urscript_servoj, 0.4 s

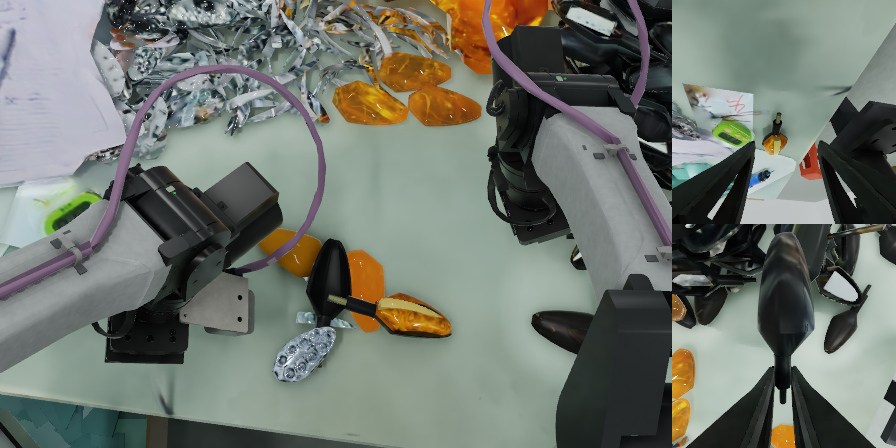R joints 8 102 74 -60 21 76, 336 -242 103, 9 -35 -93, -93 -36 4, 15. L joints -38 83 52 -68 -13 42, 173 143 88, 1 27 -96, -99 -16 -5, 64. Camera 4 -3 839, 36 -4 -93, 13 -99 9
servoj([0.1386, 1.7849, 1.2968, -1.0402, 0.3639, 1.3315]) # right
rq_move(211) # right
servoj([-0.6595, 1.4512, 0.9034, -1.1881, -0.2244, 0.7295]) # left
rq_move(72) # left

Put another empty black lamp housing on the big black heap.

servoj([0.0806, 1.8549, 1.3994, -1.0909, 0.4150, 1.5330]) # right
rq_move(255) # right
servoj([-0.7766, 1.4703, 0.9486, -1.1214, -0.0898, 0.4627]) # left
rq_move(71) # left
